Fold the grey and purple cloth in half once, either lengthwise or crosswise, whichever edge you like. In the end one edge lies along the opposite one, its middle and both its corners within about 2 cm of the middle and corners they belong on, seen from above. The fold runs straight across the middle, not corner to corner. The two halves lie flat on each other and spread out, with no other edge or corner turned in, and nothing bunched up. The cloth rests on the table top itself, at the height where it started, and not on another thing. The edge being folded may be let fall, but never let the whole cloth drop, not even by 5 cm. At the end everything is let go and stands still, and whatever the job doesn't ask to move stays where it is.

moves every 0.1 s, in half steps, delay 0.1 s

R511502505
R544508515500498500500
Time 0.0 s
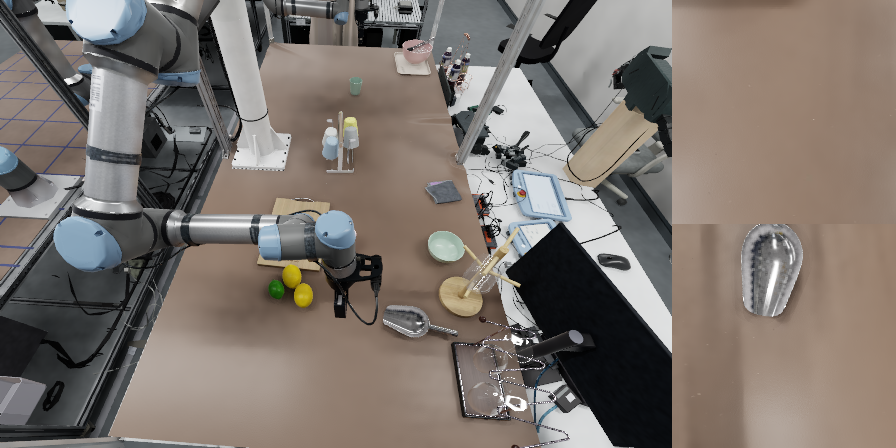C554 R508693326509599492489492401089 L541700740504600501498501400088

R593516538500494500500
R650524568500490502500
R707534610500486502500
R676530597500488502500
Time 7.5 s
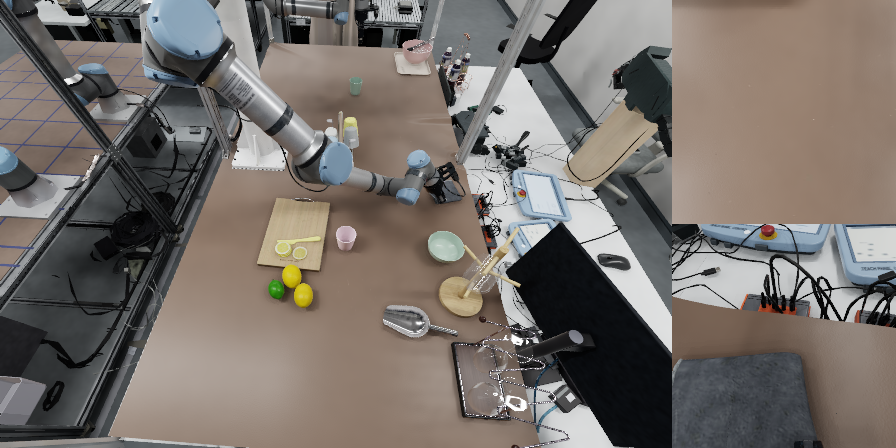C554 R623742459558581508514500401009 L541700740504600501498501400088

R500500500500500500491
R500500500500500500491
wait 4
R498488502
R498478504
R499466506
R499458508
R500464504
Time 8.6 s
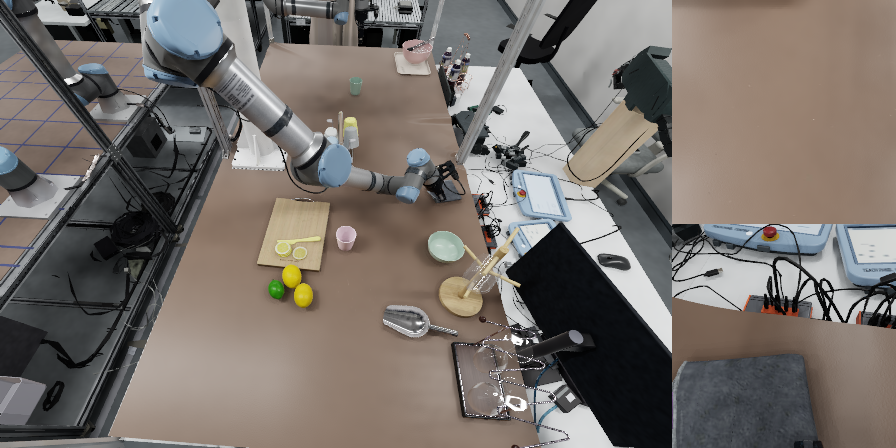C554 R622741460558581508514500401009 L541700740504600501498501400088

R502472502
R502482500
R502490498
R502494496
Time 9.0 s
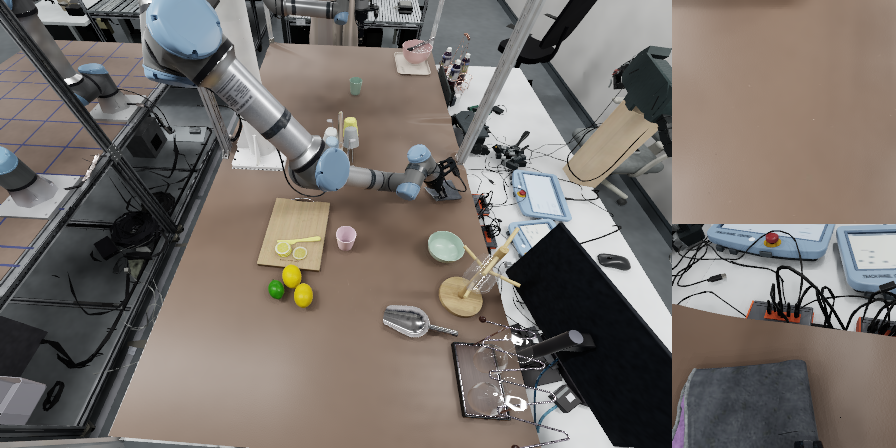C554 R622737461558581508514500401009 L541700740504600501498501400088

R502494496
R502496496
R502496498
hold
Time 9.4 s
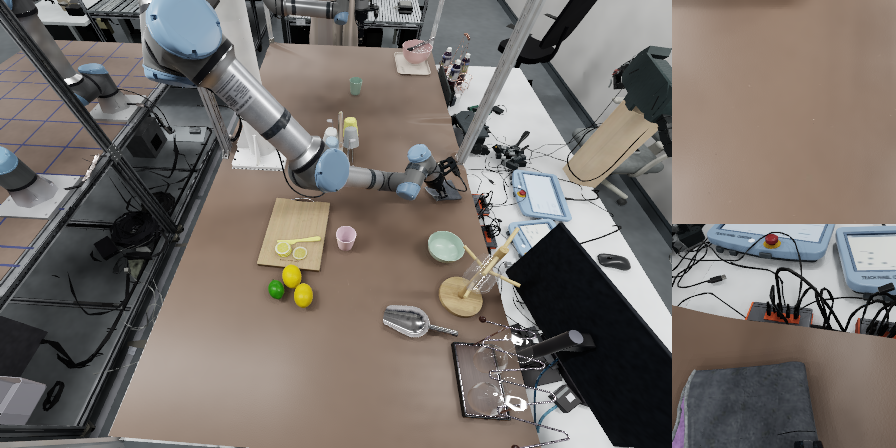C554 R622737460558581508514500401009 L541700740504600501498501400088

hold
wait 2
R499492506
R499480512
R498470516
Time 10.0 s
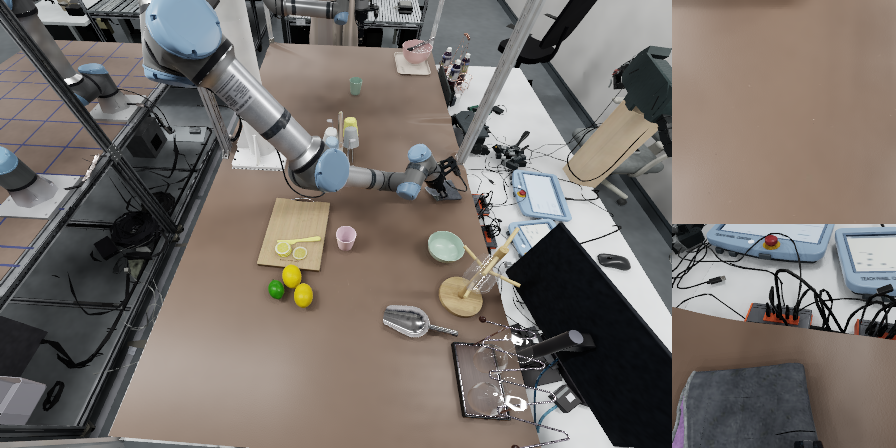C554 R622736460558581508514500401009 L541700740504600501498501400088

R498462518
R498466516
R496468523498500500491
R495470527494500499491
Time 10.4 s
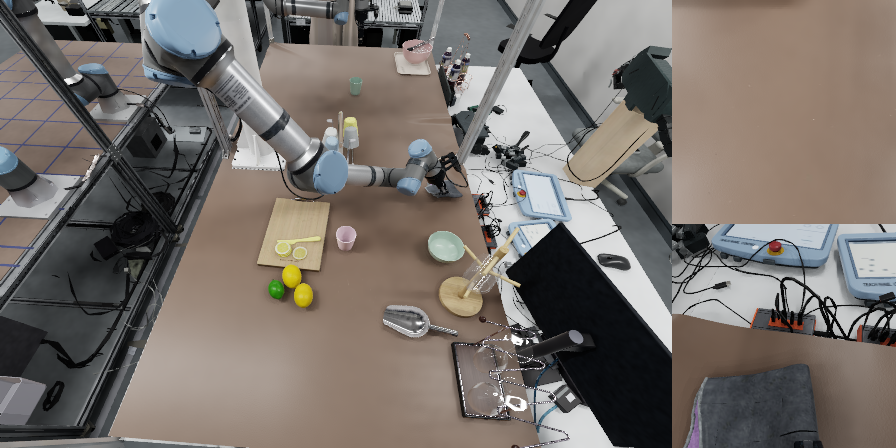C554 R622732462558581508514500401009 L541700740504600501498501400088

R495470531492500499491
R494470535490500499491
R492476537492500499491
R490482539490500499491
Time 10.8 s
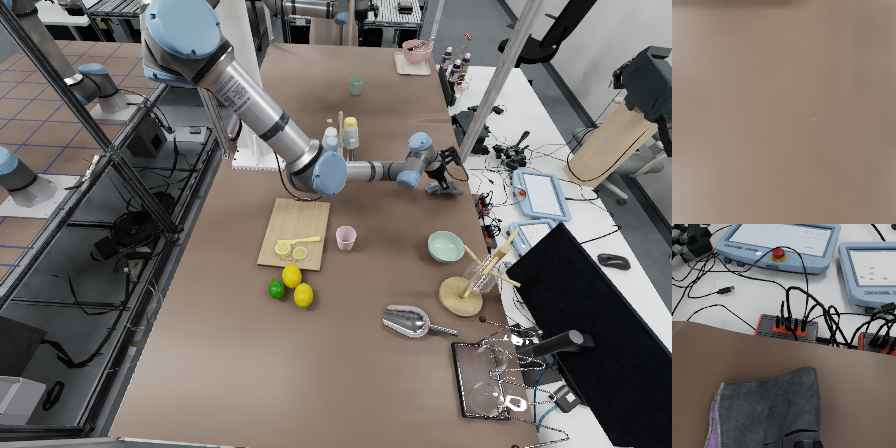C554 R622728465558581506514497401009 L541700740504600501498501400088

R491486543490500499491
R491490545488500499491
R492490551488500497491
R492490553488500497491
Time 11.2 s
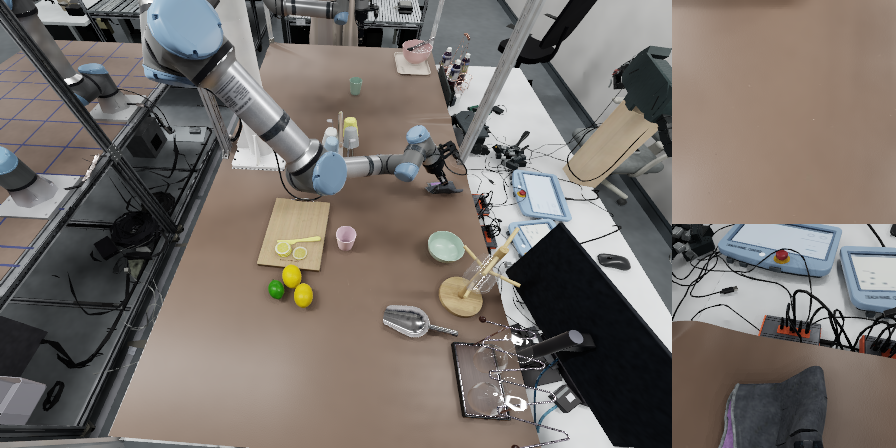C554 R621726469559581502513493401009 L541700740504600501498501400088

R492496553486498498491
R492500553486498498491
R492504553484498498491
R492508555484500498491
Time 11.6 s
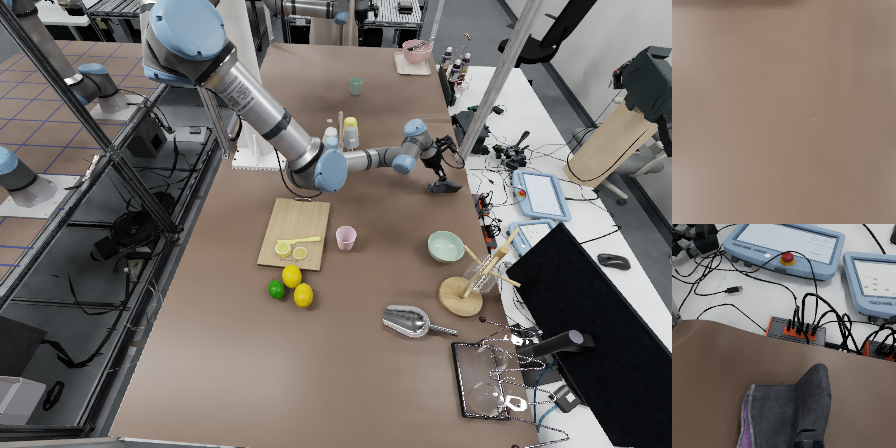C554 R620725475560580497513487402009 L541700740504600501498501400088

R492508553484500498491
R492514551484500498491
R491520547484500498491
R491524547482500498491
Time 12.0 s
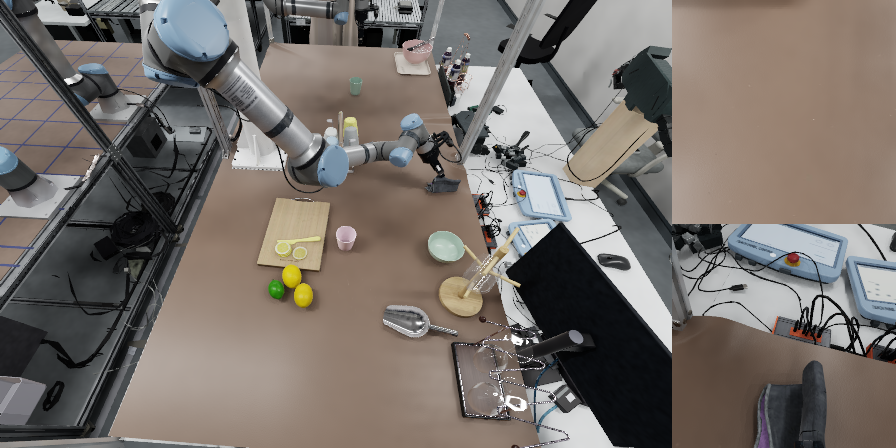C554 R620726480560579492513480403009 L541700740504600501498501400088

R491526547482500498491
R492522541484500498491
R492524539484498498491
R492528539484498498491
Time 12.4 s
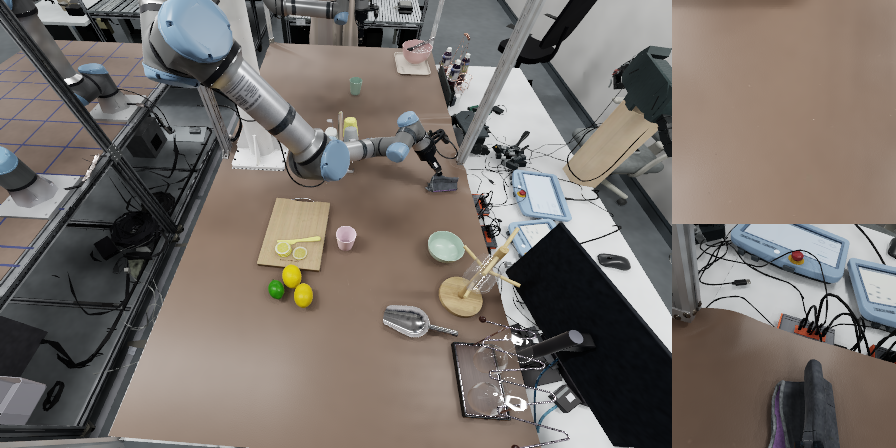C554 R619729485561578486513473405009 L541700740504600501498501400088

R492530539484498498491
R492530537486500498491
R494526535488500499514
R494522533492500499513
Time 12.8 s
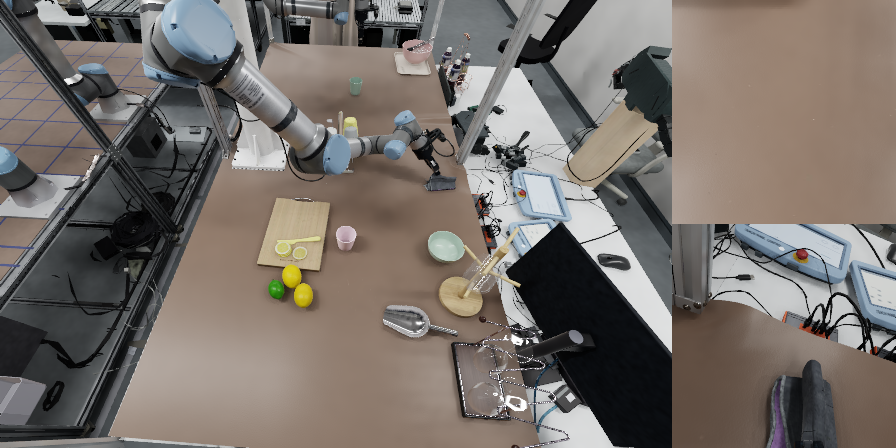C554 R619732489562576481513467407009 L541700740504600501498501400088

R490512533496500500522
R488504534498500500522
R481492528502500502537
R477480525504500504526
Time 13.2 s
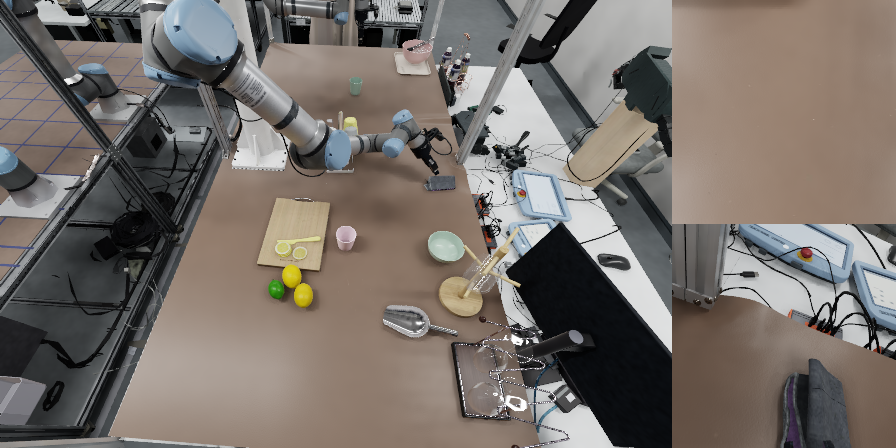C554 R618734492562576479513464408025 L541700740504600501498501400088

R472470521506500503522
R473476513507500505518
R472474505507502507540
R472472497507502511540
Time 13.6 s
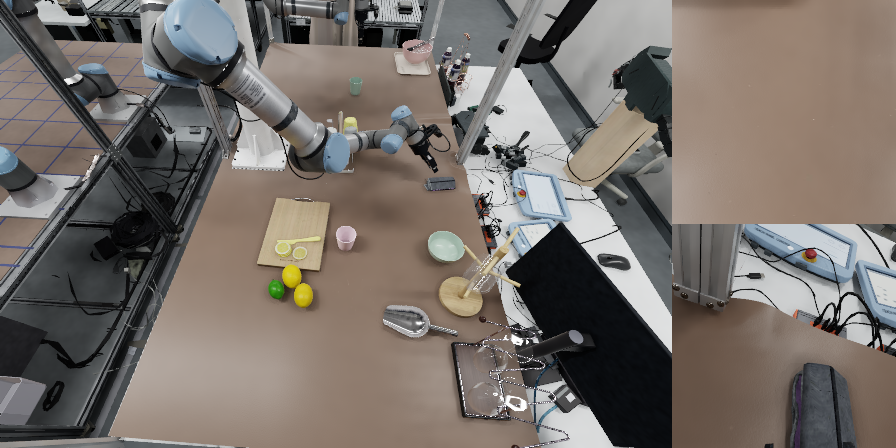C554 R615731495561577481513466407049 L541700740504600501498501400088

R473468491508504513540
R470466487508504515540
R468464487510506517531
R468466487510506517516
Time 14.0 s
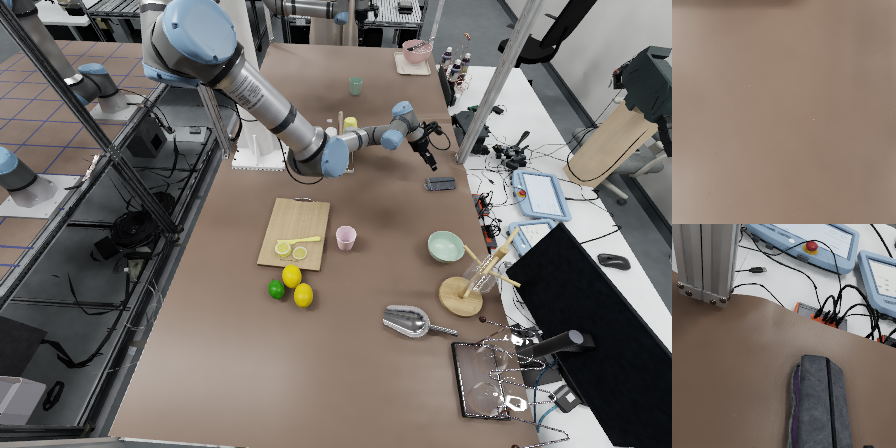C554 R612727494557581482514470406080 L541700740504600501498501400088

R468468485510506517500
R468468483508504517500
R466470482508504517500
R466470480508504517500
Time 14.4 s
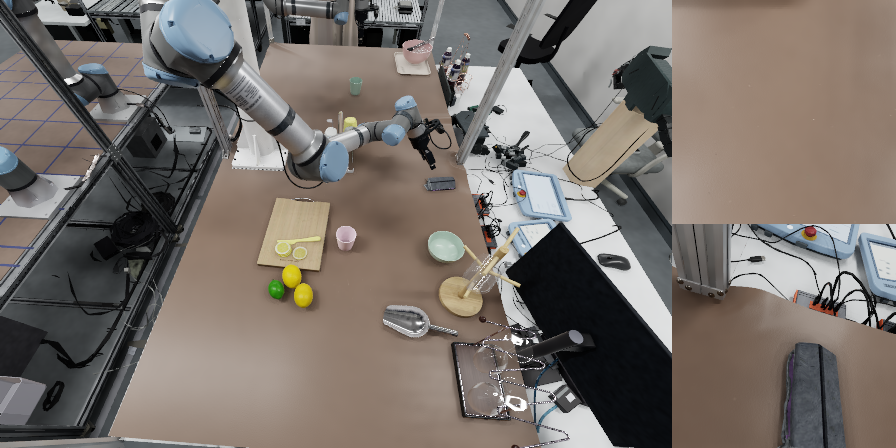C554 R608723492550585485513475404088 L541700740504600501498501400088

R466470480508504517500
R466470480508504517500
R474478485508502513500
R481486490505502509500
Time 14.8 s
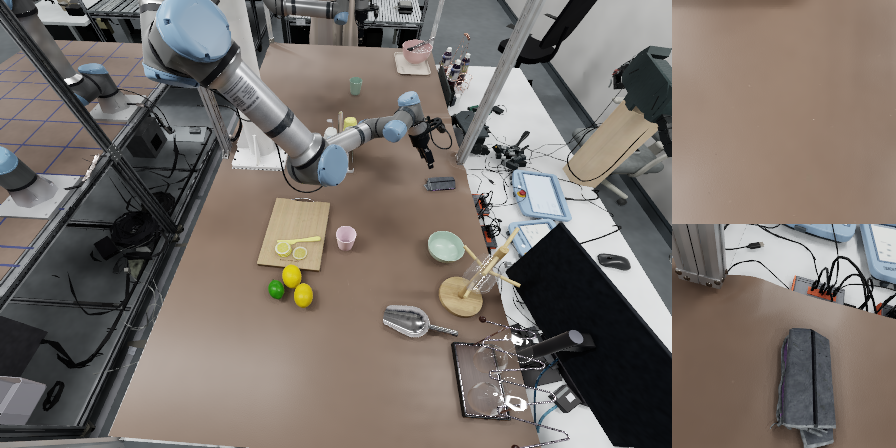C554 R604719490544589487514479403088 L541700740504600501498501400088

R489492495
R494496499
hold
hold
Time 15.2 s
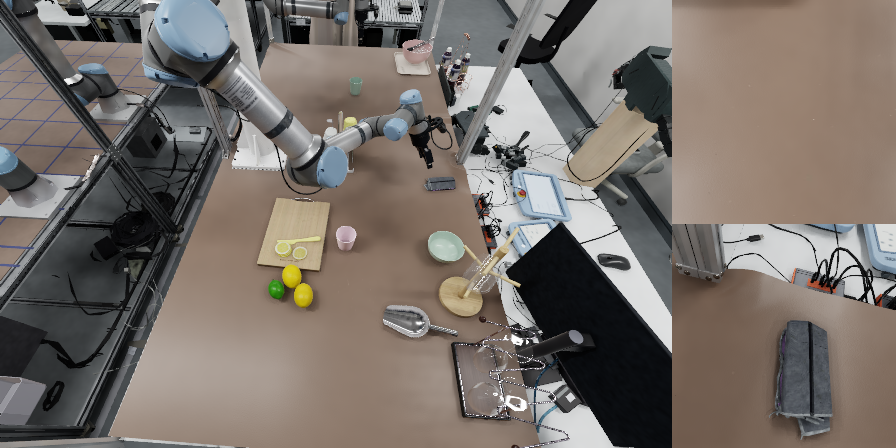C554 R602718489541590488514481403088 L541700740504600501498501400088

hold
hold
hold
hold
